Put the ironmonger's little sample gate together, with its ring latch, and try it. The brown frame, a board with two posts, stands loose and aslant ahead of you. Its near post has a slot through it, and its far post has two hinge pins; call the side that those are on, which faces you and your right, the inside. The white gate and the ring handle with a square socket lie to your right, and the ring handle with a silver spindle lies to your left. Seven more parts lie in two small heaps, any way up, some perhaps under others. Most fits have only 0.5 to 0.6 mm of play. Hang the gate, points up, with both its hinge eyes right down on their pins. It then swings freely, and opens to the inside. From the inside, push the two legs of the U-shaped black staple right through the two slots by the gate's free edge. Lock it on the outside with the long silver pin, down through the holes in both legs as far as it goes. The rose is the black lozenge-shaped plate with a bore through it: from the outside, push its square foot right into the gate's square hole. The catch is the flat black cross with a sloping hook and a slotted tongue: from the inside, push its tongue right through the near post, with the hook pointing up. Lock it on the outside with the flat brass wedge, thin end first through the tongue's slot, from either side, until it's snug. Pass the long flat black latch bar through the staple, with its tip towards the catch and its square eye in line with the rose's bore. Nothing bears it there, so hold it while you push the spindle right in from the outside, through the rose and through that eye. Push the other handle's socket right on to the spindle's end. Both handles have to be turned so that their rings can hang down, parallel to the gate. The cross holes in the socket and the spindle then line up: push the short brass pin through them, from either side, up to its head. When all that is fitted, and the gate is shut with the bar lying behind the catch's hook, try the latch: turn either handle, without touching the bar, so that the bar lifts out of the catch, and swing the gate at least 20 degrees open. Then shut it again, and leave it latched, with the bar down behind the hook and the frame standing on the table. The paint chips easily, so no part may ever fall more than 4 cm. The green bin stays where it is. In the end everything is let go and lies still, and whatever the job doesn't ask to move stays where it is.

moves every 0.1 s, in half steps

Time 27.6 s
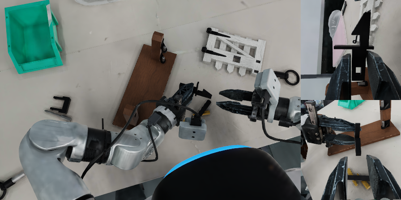C574 R543637291411534529539530587023e595620235 L528640302566524572505593464016e461605262

L510498495
L510498495
L510498495
L508498494
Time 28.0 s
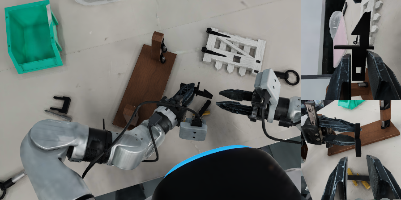C574 R543637291411534529539530587023e595620235 L529640302566523572505594465016e461605263

L506498495
L503500497
hold
hold
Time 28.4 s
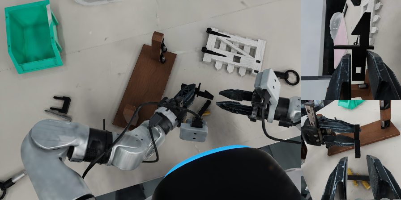C574 R543637291411534529539530587023e595620235 L529640301567522571505594466016e461605263

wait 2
R486506506
R476510511
R472514510
R484514506
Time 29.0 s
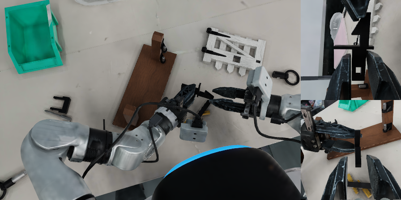C574 R539637293410533529539531587023e594622238 L529640301567522571505594466016e461605263

R489514503
R488512505
R486510504
R489508503
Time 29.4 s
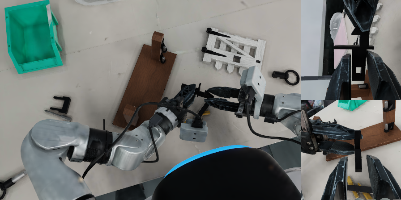C574 R536639293410533529539531587023e593623239 L529640301567522571505594466016e461605263

R489508503
R486508504
R491506503
R496504501
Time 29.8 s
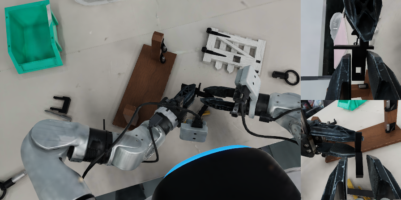C574 R534640294410533528539531587023e593624240 L529640301567522571505594466016e461605263

R498504501
R498504501
hold
R500502500501498498478
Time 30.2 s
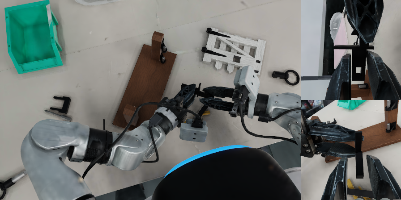C574 R534640294410534529539531586016e593624241 L529640301567522571505594466016e461605263

R500502500502498499478
R500500500502498499492
R499500498501498498493
R499500498501498498493
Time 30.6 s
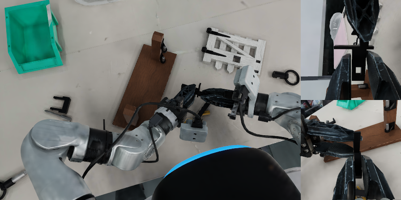C574 R534640294411534529539530587008e593624241 L529640301567522571505594466016e461605263

R498500499500498500493
hold
hold
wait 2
L502498501500502500514
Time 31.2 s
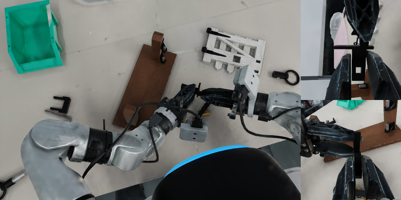C574 R534640294410534528539530587008e593625241 L529640301567522571505594466017e461605263

L502500501500502500513
L502498501500500500510
R503498505
R503498505 L493500496
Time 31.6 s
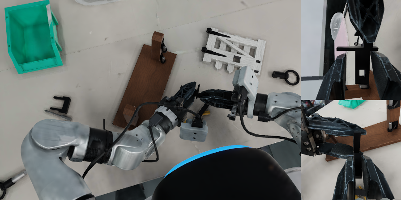C574 R534641294410534527538531587008e593624241 L529640302567522571505594466027e461605263

R503498505 L491498487
R503498503 L480494475
L470492468
L458492458485496502506
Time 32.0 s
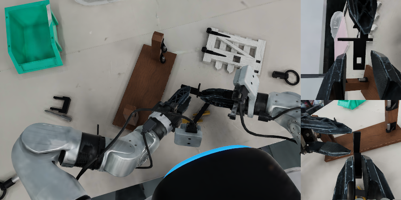C574 R534640294410534528538530587008e593624241 L525638298566523572506594465029e458603260

L453490454471490500506
L449494455451482504507
L448492459439478509500
R484496499506500500493 L446492463433478521505
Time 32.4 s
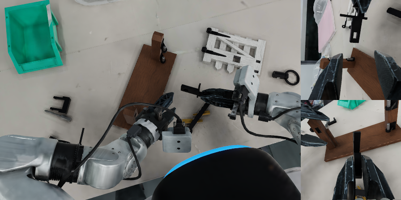C574 R534640294410534528539530587008e592625241 L514636292556544570507582443037e452594255

R468494501512498502493 L443494462432480532500
R443490495522496504493 L443500453428484537505
R426490490528494504493 L436504456427482541500
R421502457534492506493 L432504469430488544505
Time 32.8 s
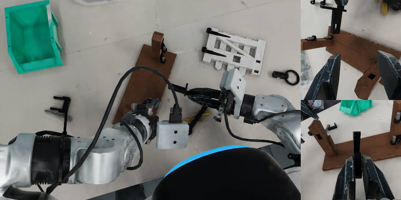C574 R525639294409529531537520591008e589628240 L505634285536579549495554416042e453575252

R423516429536492505493 L429504479433492542500
R437522418532492505493 L429514499438506533505
R448516424528492504493 L428524516442518526500
R456510439522492504493 L441532528456526516500
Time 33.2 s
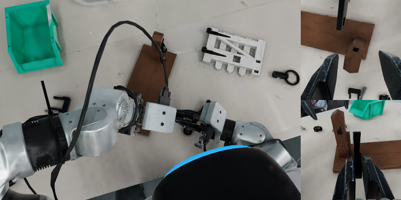C574 R516644282408522533535505594008e585631231 L494637283521597513481518403047e454572251

R458508452515494505493 L449534531466528509500
R461502471509496505493 L466536523476522503500
R463498485505496504493 L475534520483516501500
R473496492 L488530513491508502500
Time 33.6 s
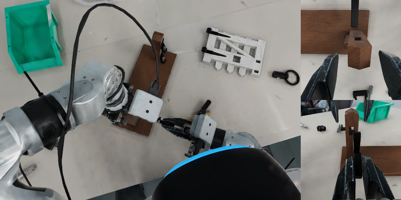C574 R511645279408519533534498594008e583632229 L490643287520598496467503406047e455577255

R482496490 L493528508
R488496490 L496516505
R490494491 L496508505
R490494491 L496502505
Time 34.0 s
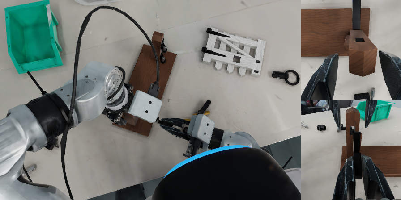C574 R510646279408520533533499594008e582632229 L489646287520598495465502406047e455579256

R490492491 L497502503
R492494493 L497502503
R495496496 L497502503
R497498497 L497500503
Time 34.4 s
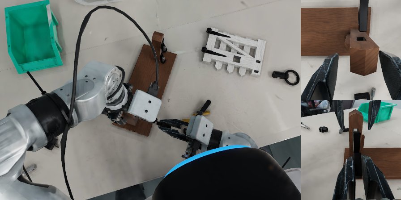C574 R509645278407519532533499595008e582632229 L489646287519598495466502406047e455579256

hold
hold
hold
hold
R501502502498500499493 L502510501
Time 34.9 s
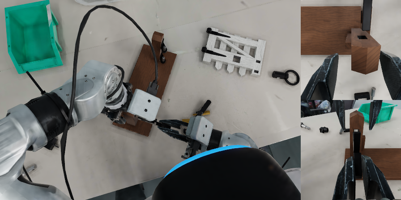C574 R509645278407519532532499595008e582632229 L489646287519598495467502406047e455579256

R501502502496500499493 L504520499500498500500
R501502502 L504520501
L502516501
L502516501
